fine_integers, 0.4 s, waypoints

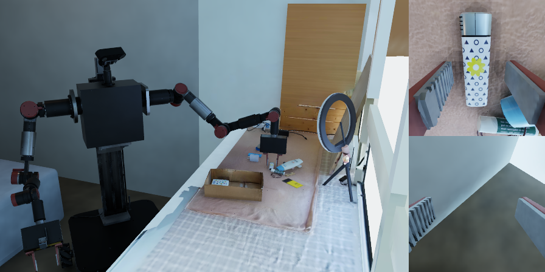R 607 -390 -91, 74 2 -68, 0 -100 -3, 70. L 397 781 24, 0 1 -100, 62 79 1, 45. Base. Head 28 46. Camera 1875 -319 843, -85 40 -34, 42 91 0
60657,-38965,-9091,-28530,124,-12558,7000,39670,78127,2366,-10276,-29662,-109,4460,0,0,0,4887,8009

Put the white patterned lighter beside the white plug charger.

60655,-38971,-9099,-28519,129,-12543,7000,39650,78044,1478,-10283,-29648,-74,3691,-6,1,-2,4879,8012
